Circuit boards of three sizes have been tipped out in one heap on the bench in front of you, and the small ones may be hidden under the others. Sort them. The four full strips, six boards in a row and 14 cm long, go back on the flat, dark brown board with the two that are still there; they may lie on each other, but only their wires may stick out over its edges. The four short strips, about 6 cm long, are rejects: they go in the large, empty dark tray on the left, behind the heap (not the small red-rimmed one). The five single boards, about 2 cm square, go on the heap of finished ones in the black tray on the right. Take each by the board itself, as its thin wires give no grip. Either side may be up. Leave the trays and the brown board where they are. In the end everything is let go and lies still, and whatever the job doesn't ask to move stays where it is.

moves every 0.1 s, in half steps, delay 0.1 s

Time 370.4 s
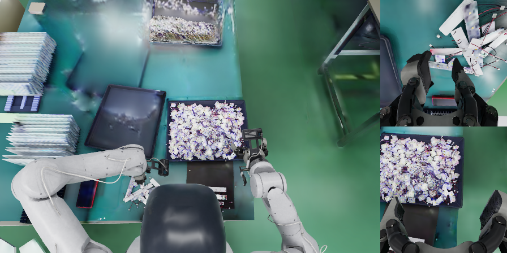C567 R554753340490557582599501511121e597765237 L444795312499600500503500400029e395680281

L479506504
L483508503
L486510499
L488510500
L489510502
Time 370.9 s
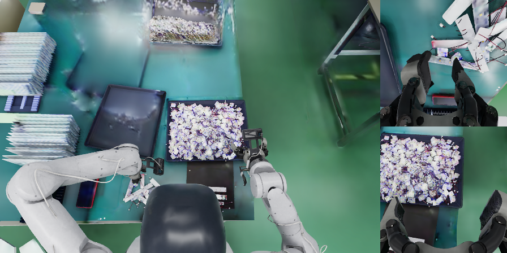C567 R554753340490557582599501511121e597765237 L441796313499600500503500400029e392681279

L489510502
L490510500
L492508499
L496504497
hold
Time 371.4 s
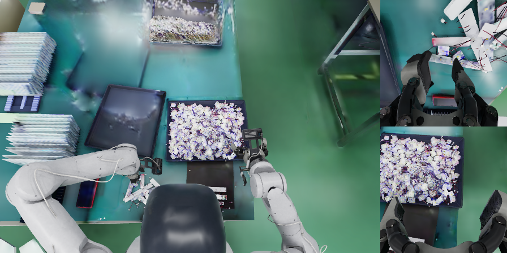C567 R554753340490557582599501511121e597765237 L439798313499600500503500400029e391683279

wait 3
L498518498498504500500
L496534497498508500500
L495536495500508500500
L497530495
L498524498
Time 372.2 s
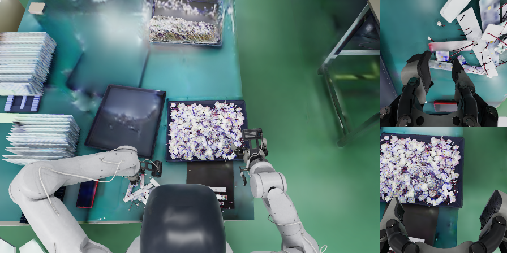C567 R554753340490557582599501511121e597765237 L438803313500600500498500400029e391685281

L500518500
L500512500
L500508500
L500506502
hold
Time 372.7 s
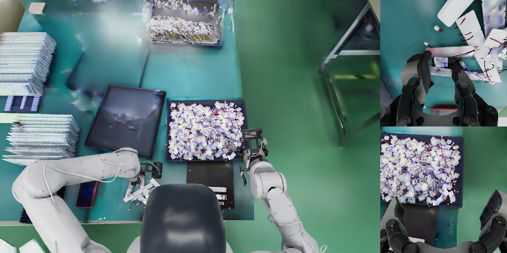C567 R554753340490557582599501511121e597765237 L438807312500600500498500400029e392687282

L500502502500502500494
L500500500500502500494
L500500500500500500488
L500500500500500500488
L500500500500500500489
